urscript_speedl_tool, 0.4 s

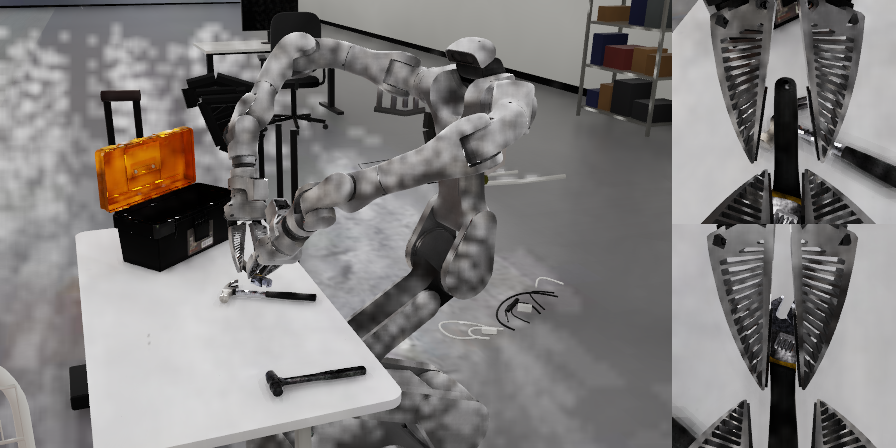R -208 707 1638, 8 89 -46, -87 -17 -47, 46. L -190 709 1603, -44 70 56, 86 17 47, 23. Base. Camera 824, 0 34 94, 100 0 0

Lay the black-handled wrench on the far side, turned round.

speedl(in_tool([0.009, -0.004, -0.050, 0.01, 0.03, -0.01]), a=5) # right
rq_move(152) # right
speedl(in_tool([0.000, 0.000, 0.000, 0.00, 0.00, 0.00]), a=5) # left
rq_move(255) # left
set_base([0.000, 0.000, 0.000])
